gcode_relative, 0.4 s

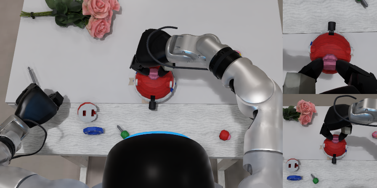R 332 10 117, -8 -2 -100, 7 100 -2, 18, tips -8 64 126, -12 91 123, -48 36 55. L 289 317 36, 44 26 -86, 50 -87 -1, 23, tips 18 69 124, 18 99 128, 51 47 52. Camera -1 2 845, 35 5 -93, -1 -100 -6

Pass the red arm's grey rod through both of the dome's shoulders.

T1 G91 G1 X0.0 Y0.0 Z0.0 A0.0 B0.0 C0.0 S0.0
T2 G91 G1 X-3.1 Y1.9 Z-1.8 A0.1 B0.0 C-0.2 S0.0
